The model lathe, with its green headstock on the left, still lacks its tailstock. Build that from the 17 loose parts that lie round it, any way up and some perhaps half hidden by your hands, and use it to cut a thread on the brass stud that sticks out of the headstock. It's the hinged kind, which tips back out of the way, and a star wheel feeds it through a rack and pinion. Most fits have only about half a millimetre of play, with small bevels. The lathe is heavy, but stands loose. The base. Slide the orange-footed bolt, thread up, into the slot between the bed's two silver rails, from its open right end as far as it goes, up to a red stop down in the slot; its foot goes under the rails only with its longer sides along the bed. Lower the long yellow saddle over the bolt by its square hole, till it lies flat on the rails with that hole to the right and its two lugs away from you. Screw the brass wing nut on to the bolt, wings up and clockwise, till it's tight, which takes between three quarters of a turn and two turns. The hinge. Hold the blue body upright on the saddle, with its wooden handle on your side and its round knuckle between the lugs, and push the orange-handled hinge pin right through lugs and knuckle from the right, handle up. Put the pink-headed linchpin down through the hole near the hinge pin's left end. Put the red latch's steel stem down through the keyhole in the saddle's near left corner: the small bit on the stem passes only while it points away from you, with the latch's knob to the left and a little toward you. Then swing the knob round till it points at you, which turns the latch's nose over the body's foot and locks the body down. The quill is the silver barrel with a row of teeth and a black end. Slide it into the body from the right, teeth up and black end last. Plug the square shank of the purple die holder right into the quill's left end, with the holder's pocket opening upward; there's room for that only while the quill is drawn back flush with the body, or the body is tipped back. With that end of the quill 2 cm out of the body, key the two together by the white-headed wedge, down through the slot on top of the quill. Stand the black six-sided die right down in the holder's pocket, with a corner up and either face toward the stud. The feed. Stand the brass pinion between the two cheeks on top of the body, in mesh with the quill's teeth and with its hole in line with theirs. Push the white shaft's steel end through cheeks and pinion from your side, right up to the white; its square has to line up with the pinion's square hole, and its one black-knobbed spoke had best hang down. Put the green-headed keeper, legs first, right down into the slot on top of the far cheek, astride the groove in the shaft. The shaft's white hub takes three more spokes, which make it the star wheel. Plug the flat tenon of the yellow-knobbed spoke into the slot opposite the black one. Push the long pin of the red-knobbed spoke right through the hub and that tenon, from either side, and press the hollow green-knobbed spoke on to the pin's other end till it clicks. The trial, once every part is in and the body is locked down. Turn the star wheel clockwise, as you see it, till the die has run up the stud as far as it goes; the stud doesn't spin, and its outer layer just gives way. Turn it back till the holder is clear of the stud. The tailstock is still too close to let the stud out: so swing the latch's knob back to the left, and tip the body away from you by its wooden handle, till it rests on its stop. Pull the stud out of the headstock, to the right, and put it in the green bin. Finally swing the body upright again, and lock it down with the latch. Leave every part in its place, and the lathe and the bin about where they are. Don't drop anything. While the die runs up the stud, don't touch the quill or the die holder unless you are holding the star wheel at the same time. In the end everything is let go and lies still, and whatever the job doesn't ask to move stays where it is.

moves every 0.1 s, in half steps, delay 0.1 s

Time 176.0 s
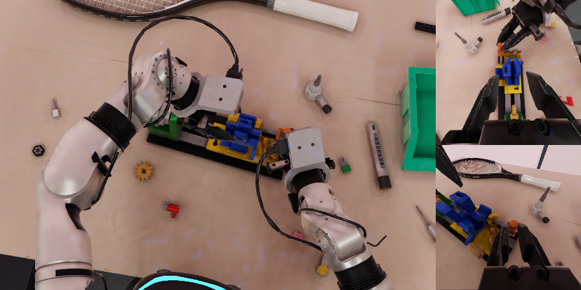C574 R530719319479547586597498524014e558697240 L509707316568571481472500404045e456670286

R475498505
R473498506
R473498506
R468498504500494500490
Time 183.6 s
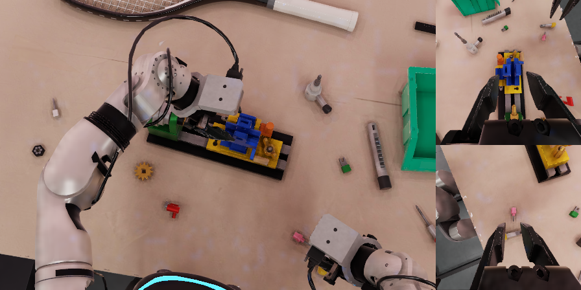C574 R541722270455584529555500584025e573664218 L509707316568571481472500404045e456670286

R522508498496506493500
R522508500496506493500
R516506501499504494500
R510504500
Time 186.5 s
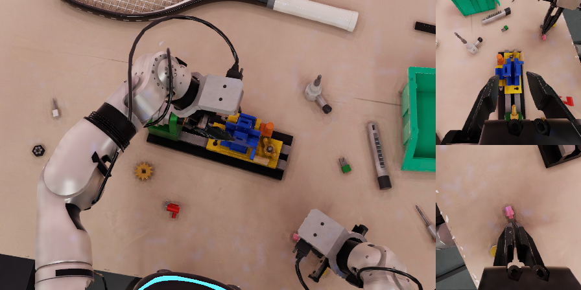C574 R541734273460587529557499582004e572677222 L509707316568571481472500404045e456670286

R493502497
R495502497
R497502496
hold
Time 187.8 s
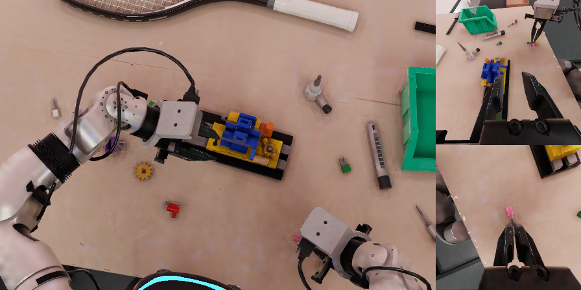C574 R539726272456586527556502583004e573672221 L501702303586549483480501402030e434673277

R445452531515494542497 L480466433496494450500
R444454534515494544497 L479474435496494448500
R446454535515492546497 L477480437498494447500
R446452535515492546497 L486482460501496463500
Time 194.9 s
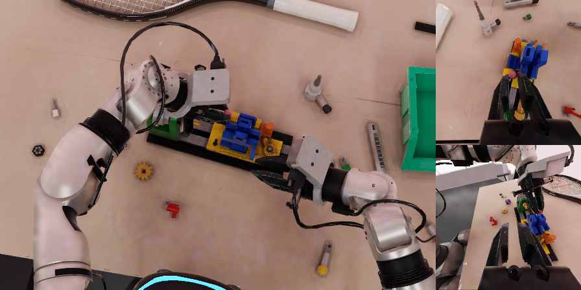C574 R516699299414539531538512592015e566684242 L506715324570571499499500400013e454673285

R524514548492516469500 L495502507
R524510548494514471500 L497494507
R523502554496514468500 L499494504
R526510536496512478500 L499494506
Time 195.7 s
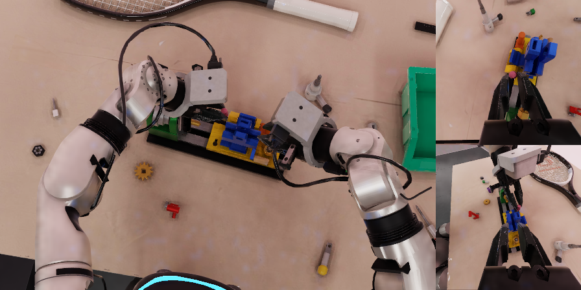C574 R518699312431563535548504588015e562675255 L505716325569572500499501400013e454674285

R519500525501510485500 L502496502
R519500525501508485500
R518498527499508486500
R517498525500508488500
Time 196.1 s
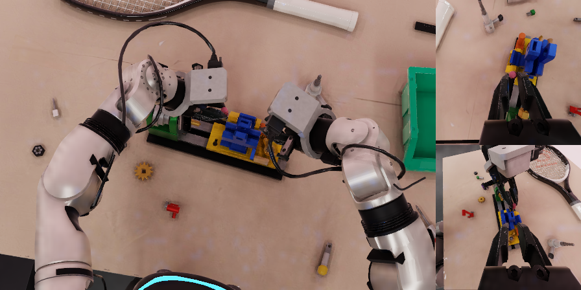C574 R519699315436568536549501587015e560673257 L505716325570572501499501400013e454674285

R518500519500508492500
R517500513503508493500
R514496509503506495500
R512494510504506497500
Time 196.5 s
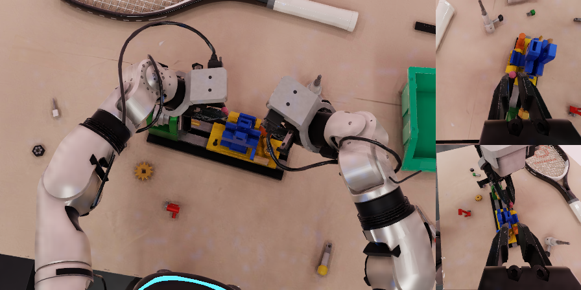C574 R520700316438570535550501587015e559672259 L505716325570572501499502400013e454674285

R510494510504504497500
R512494510504504497500
R510494508504504497500
R507496505
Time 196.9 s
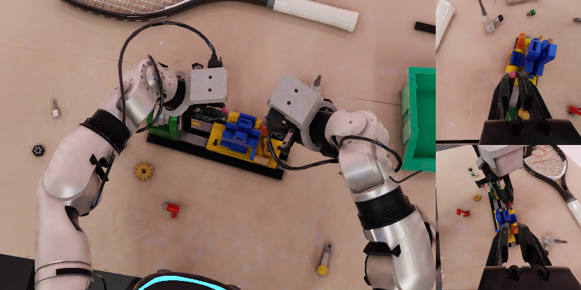C574 R520699317439570536551500586015e559672259 L505716325570572501499502400013e454674285

R505498503
R502498502
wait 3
L500500500506502501490
L500500500511502502490
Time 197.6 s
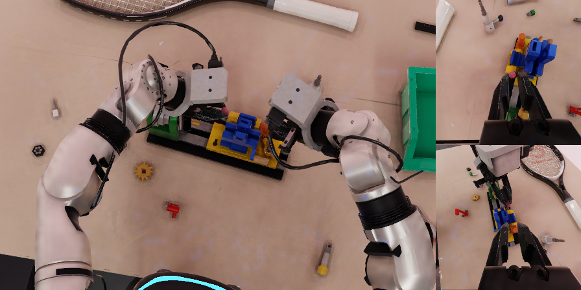C574 R521699317439570538552499586015e559672259 L505716325570572501499502400013e454674285

L500500498513502504490
L498504498513500504490
L497506496513500504490
L498504498513500505490
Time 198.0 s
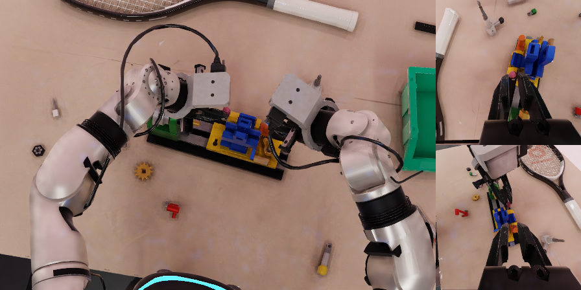C574 R521699317439570538552499586015e559672259 L506715325569572506498511401013e452673285

L498504498513500505490
L498504498513498505490
L498502500509498502490
L496504499
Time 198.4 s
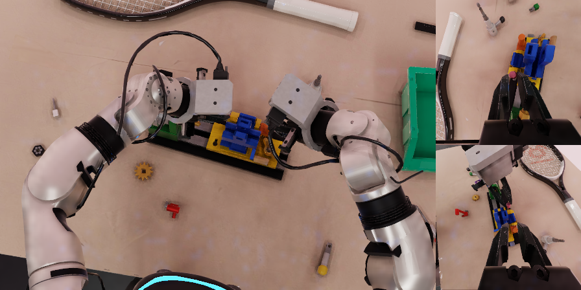C574 R521699317439570538552499586015e559672259 L506715325567573512497519402013e450673284

L496504501
L496504501
L494504501
L496502503
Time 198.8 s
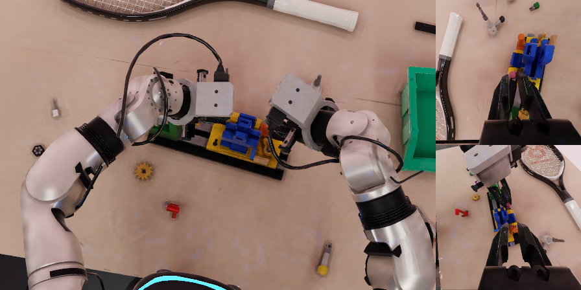C574 R521699317439570538552499586015e559672259 L506715324567573512497519402013e449673284

hold
hold
hold
hold
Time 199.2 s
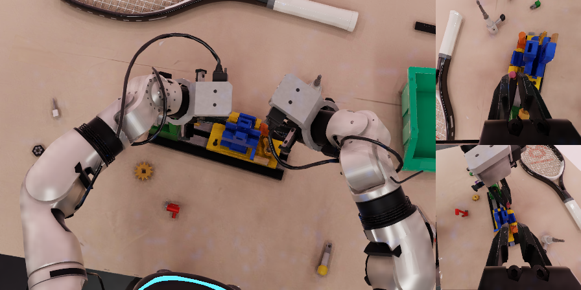C574 R521699317439570538552499586015e559672259 L505716325567573512498519402013e449673284

hold
L500502500500504500490
L500504500
L500506500
L498508500
L500510498
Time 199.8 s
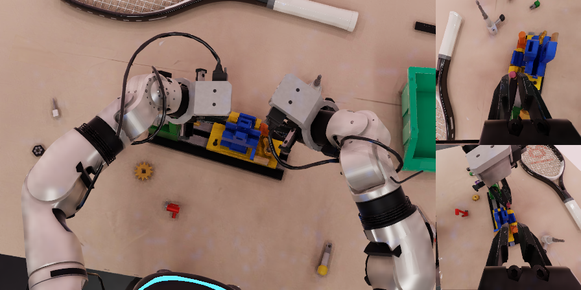C574 R521699317439570538552499586015e559672259 L505716325567573512496519402013e449674284

L500510498
L500508498
L500506500
hold
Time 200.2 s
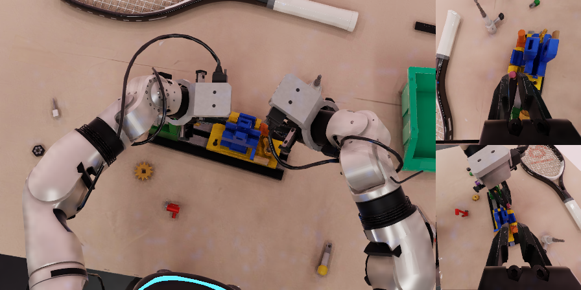C574 R521699317439570538552499586015e559672259 L505717325567573511496519402013e450674284

hold
hold
L500508498
L500512498
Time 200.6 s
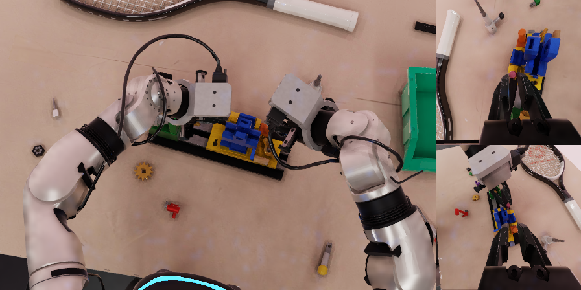C574 R521699317439570538552499586015e559672259 L505718325567573511496519402013e450674284

L500514500
L498514500
L498512500
L498512500
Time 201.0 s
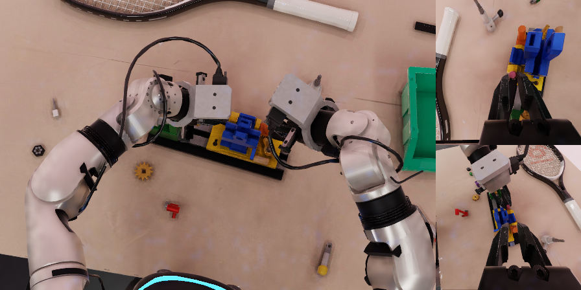C574 R521699317439570538552499586015e559672259 L505720325567573511496519402013e450675284

L500508500
L500504500
L498504500
L498504500
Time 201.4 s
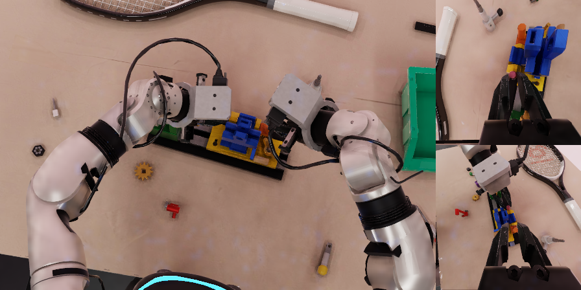C574 R521699317439570538552499586015e559672259 L506720325567573511496519402013e450676284

L498504498
hold
hold
L498504500
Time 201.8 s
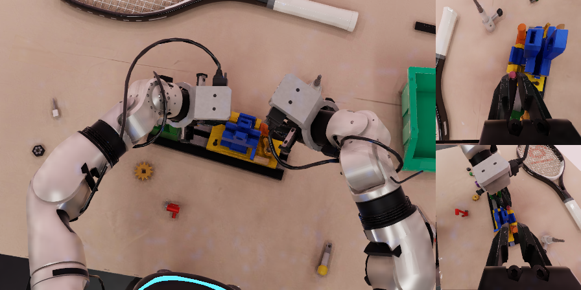C574 R521699317439570538552499586015e559672259 L506720325567573511496519402013e450676284

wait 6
L500502500
L500500500
L500500500500500500514
L500500500500500500514
L500500500500500500512
L502494502
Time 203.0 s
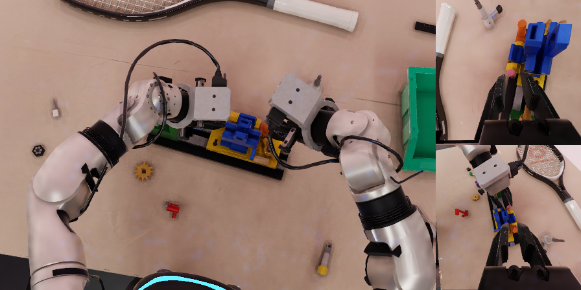C574 R521699317439570538552499586015e559672259 L505721325567574511496519402025e450676284

L502494502
L502494502
L504494499
L496486499
L489478498
L477464496
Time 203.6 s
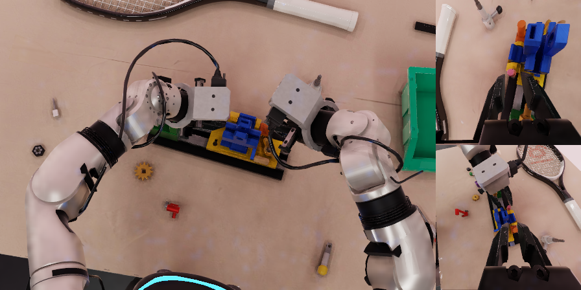C574 R521699317439570538552499586015e559672259 L504720325567574512496519402026e448675284

L470454494
L463460469498506492500
L461470447497512486500
L471482445497512484500
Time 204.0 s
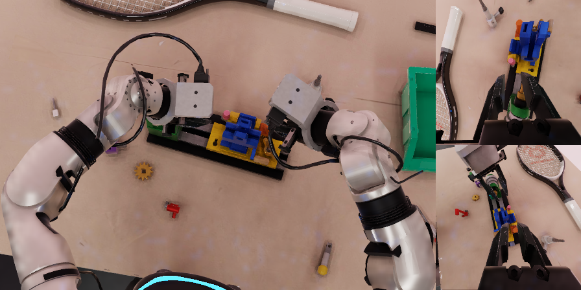C574 R521699317439570538552499586015e559672259 L497715323567573512495520402026e442672282

L476488440496516482500
L472496434496516480500
L464500434496516480500
L470500433498518478500
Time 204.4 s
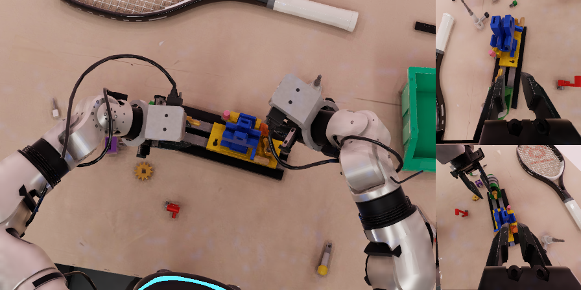C574 R521699317439570538552499586015e559672259 L489715313573568505489518402026e431672275

L468504433498518478500
L467506435498516478500
L467510437498514480500
L469510445500514480500
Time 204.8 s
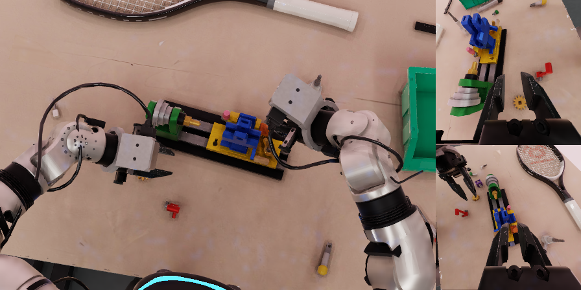C574 R521699317439570538552499586015e559672259 L482717301579561496482517403026e424673268

L472512453499512484500
L474510464499508486500
L481506477498504492500
L484508481499502494500
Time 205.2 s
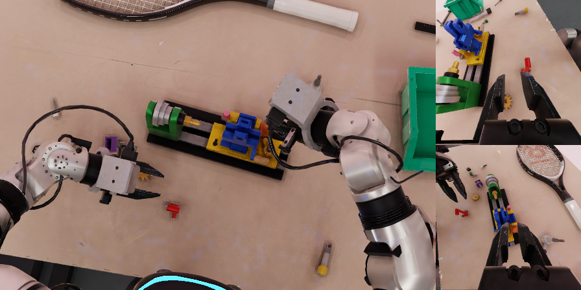C574 R521699317439570538552499586015e559672259 L478720293584552489476519405026e421674264

L484510483499502496500
L482516481497502496500
L482514483
L484514483496502499500
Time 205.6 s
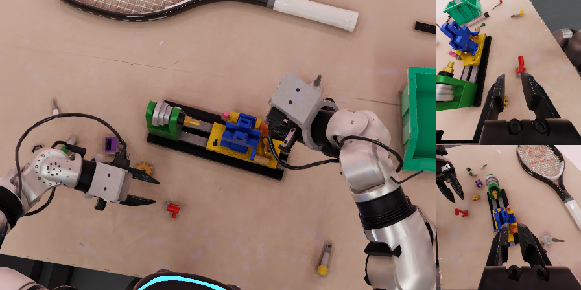C574 R521699317439570538552499586015e559672259 L476721291586550488475520405026e421675262

L484514483e495512487
L485516485498502498500e495514487
L487510488
L493504495
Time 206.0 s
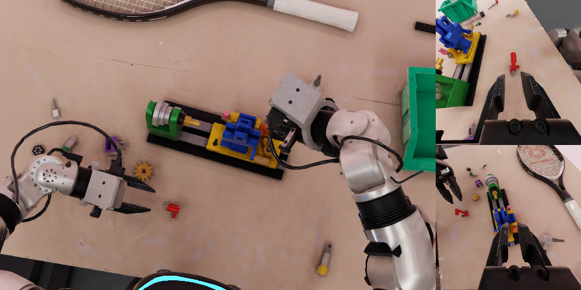C574 R521699317439570538552499586015e559672259 L475723288586549486473520406026e420676261

L493504493
L493504497
L493504497
L493504497
L493504495
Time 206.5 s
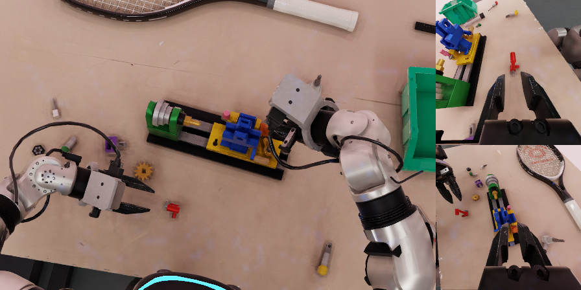C574 R521699317439570538552499586015e559672259 L474723288586549486473520406026e420677261

L495502497
hold
hold
hold
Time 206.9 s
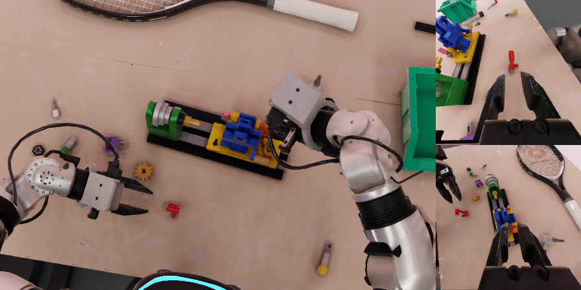C574 R521699317439570538552499586015e559672259 L474723287586549486473519406026e420677260

L514510497498498498500
L526518497
L522518496
L519522492
L519520494
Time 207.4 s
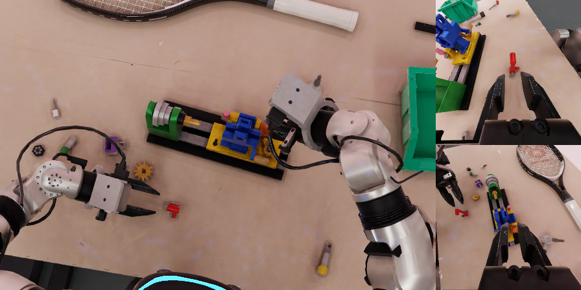C574 R521699317439570538552499586015e559672259 L477725287587547487475519405026e421679261

L523520493
L515516495
L513514495
L513512495
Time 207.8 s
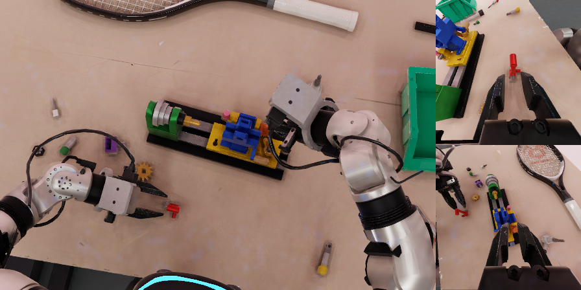C574 R521699317439570538552499586015e559672259 L480727287587548487475519405026e422680261

L511512496
L511512496
L513512495
L511512496500502500500
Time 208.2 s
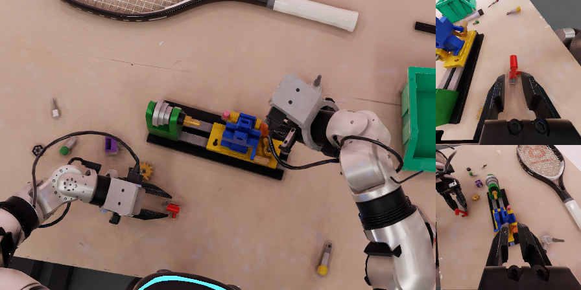C574 R521699317439570538552499586015e559672259 L482729287587547487476519405026e423682262

L507508496
L504506499
L502504498500502502474
L502504498500502502474
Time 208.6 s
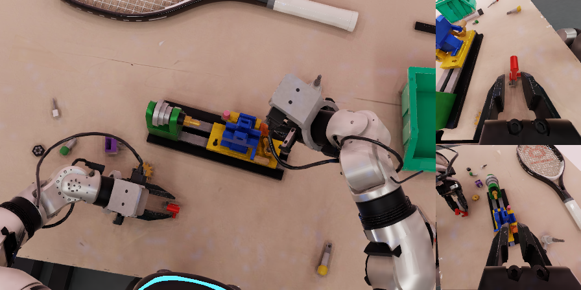C574 R521699317439570538552499586015e559672259 L483730287587547487476518405019e423683262

L502504498500502502487
L502504498500502500493
L502504498500502500493
L500502498500500500493
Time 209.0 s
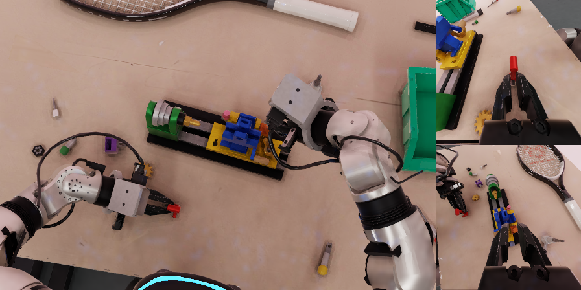C574 R521699317439570538552499586015e559672259 L483730287587547487475519405007e423683262

L500504498
hold
hold
hold
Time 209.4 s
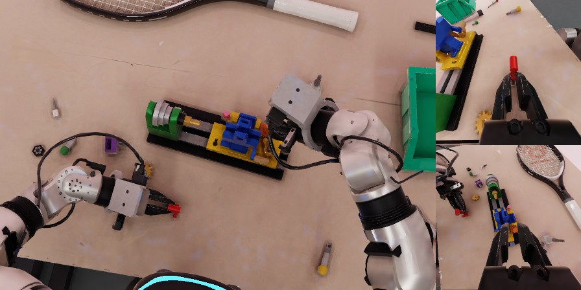C574 R521699317439570538552499586015e559672258 L483730287587547487475519405007e423683262

R494496473503498516514 L498490498
R487494445504496532512 L498480500
R477486425509494545507 L496458501
R465472426514492548500 L498440502
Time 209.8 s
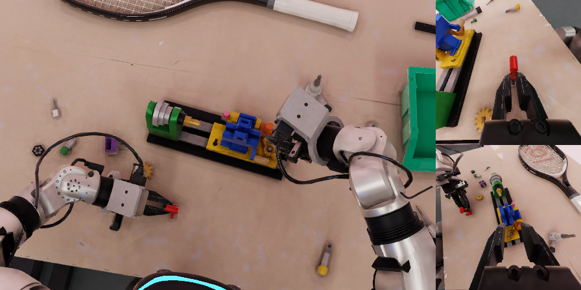C574 R521702310431562538552506585026e563677251 L482728286586550486474518405007e422681262

R467468427516490550500 L520428506507500482493
R467466427516490550500 L544428507513500471493
R471468428516492548500 L567430509519500462493
R473468426516492548500 L573430510522498459493
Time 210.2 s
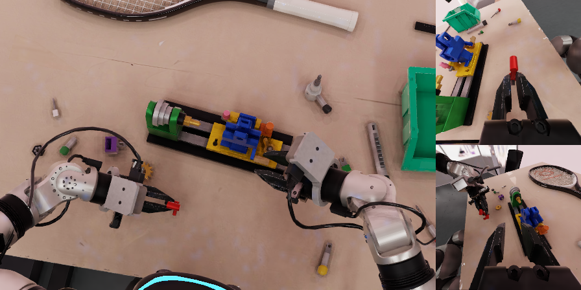C574 R517701298417541538547514587026e567684239 L485720286589543488476523406007e421678262

R482472453513494532500 L552450506518500470493
R483476456512494528500 L546456505519500474493
R483482456508494529500 L544456505517500474493
R484488450506494531500 L548454505517502472493
